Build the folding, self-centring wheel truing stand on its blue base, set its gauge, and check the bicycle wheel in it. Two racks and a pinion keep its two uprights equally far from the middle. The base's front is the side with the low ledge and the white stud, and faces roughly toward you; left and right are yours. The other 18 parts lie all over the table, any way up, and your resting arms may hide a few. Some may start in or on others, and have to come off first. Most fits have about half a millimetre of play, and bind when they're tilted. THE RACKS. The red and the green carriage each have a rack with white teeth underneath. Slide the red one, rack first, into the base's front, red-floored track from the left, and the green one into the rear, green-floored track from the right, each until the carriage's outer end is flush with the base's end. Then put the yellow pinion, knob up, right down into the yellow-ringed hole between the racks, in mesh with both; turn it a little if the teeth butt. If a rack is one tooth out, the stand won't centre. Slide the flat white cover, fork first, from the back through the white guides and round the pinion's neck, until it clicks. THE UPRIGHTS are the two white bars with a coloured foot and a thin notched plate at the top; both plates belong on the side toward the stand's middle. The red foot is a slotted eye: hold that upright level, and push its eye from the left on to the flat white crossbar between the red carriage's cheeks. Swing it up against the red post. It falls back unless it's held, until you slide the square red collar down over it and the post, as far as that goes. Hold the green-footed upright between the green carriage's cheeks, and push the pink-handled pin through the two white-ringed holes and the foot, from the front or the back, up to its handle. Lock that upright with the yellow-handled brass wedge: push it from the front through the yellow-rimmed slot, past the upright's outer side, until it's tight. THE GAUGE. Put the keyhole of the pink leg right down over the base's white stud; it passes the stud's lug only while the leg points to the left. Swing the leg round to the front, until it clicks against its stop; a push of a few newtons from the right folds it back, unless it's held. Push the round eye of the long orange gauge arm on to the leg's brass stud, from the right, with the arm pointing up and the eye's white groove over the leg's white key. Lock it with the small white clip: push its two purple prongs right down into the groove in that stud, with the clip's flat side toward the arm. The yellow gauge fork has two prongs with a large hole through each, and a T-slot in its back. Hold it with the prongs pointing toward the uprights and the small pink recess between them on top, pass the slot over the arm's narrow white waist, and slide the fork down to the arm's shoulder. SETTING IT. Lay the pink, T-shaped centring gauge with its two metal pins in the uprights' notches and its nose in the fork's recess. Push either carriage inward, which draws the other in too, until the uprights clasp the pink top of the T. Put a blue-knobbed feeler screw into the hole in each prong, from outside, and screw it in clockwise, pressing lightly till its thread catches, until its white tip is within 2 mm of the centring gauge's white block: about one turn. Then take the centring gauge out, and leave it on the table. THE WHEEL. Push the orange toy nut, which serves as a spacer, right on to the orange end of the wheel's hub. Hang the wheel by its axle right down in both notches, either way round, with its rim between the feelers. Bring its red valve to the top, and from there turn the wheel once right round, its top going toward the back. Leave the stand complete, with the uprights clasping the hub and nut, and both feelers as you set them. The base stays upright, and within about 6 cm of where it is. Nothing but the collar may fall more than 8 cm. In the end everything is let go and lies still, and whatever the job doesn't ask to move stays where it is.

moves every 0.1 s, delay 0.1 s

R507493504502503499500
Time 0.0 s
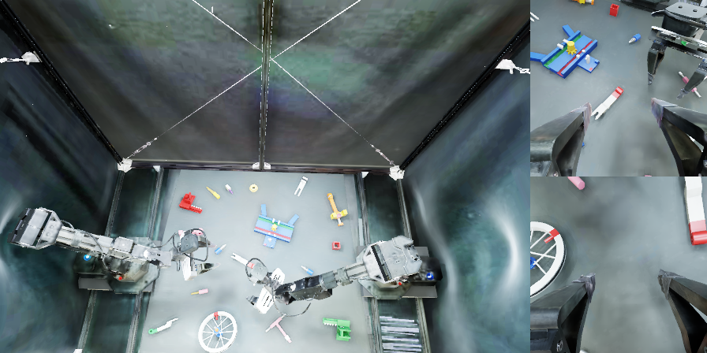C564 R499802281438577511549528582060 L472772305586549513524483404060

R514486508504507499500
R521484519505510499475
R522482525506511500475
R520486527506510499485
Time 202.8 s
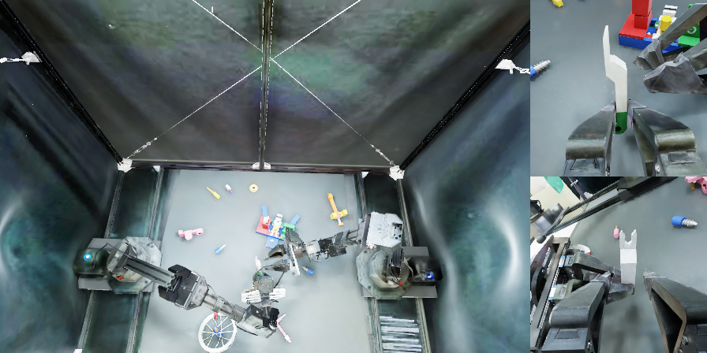C564 R510796302404518477488546588030 L506805300487545588599506512009

R490502500
R489503500
R489503499
R488503500
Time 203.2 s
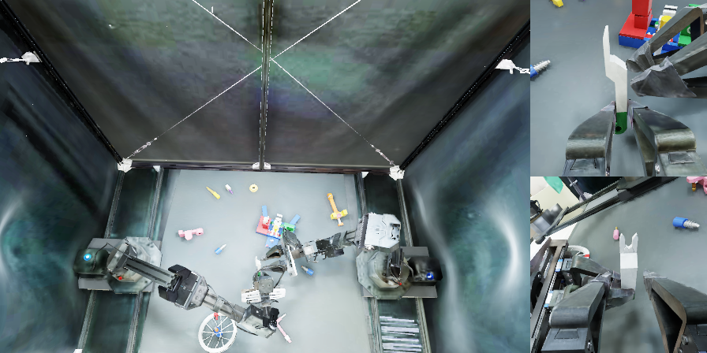C564 R507796302404518477488546588030 L506805300487545588599506512009

R488503500
R490501500
R494502501
R496502502
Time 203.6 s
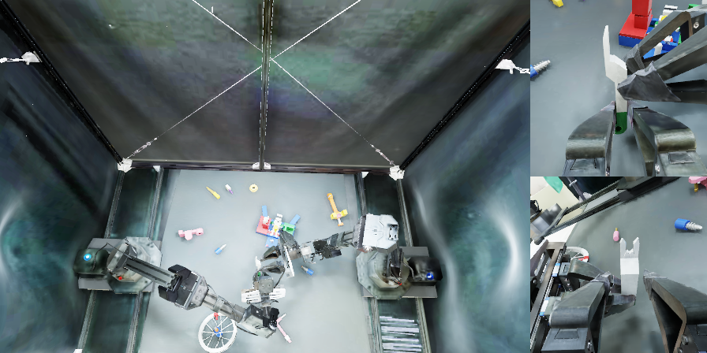C564 R505796301404518477488545588030 L506805300487545588599506512009

R495501503
R495502502
R496501503
R497500502
R498500500
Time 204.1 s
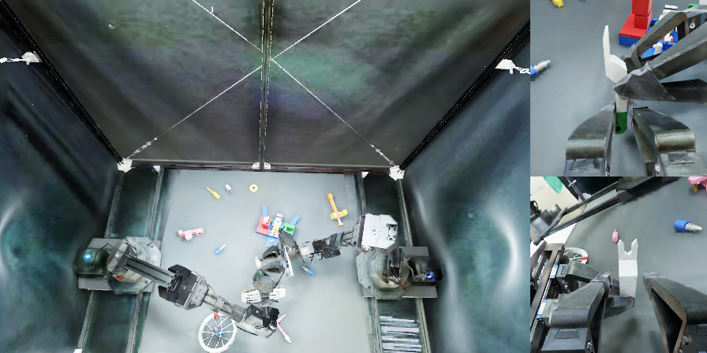C564 R504797302404518477488545588030 L506805300487545588599506512009

hold
hold
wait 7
R500500500501500500470
R500500500501500500470
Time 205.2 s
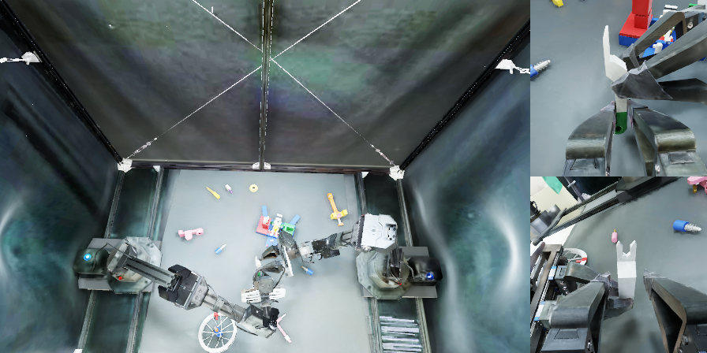C564 R504797302404518478488545588017 L506805300487545588599506512009

R500500500500500500483
R500500500500500500485
R500500500501500500485
R500500500501500500485
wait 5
L500500500500500500514
L500500500500500500512
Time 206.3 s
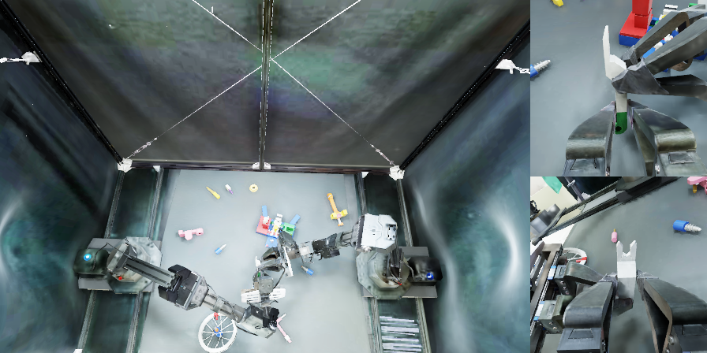C564 R504797302404519478488545589016 L506805300487545588599506512011

L500500500500500500509
hold
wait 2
L501498494
L502494489
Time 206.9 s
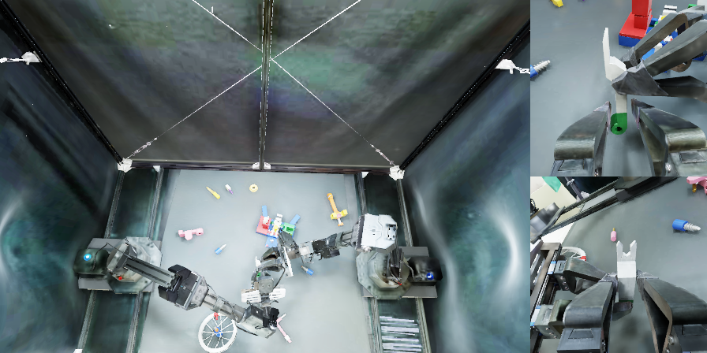C564 R504797302404519478488544589016 L506805300487545588599506512020

L502492484
L502494481
L501498482
L501501488
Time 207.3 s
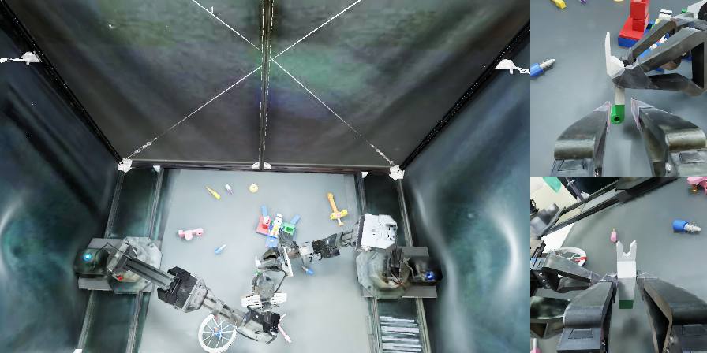C564 R504797302404519478488544589016 L507800295487545588599505512020

L500503491
L501502492
L501502491
L501502490
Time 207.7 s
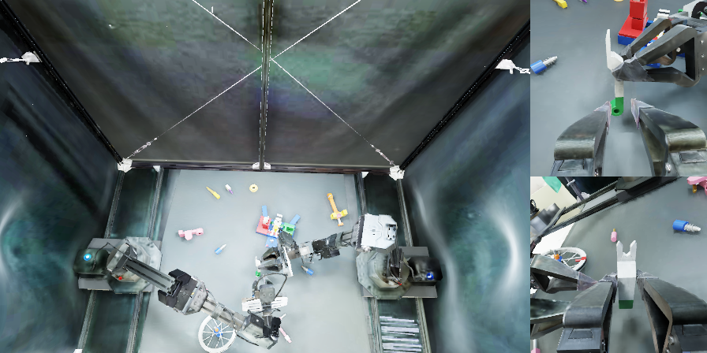C564 R504797302404519478488544589016 L507799292487545588599505512020

L501502490
L500502490
L500503493
L500504495
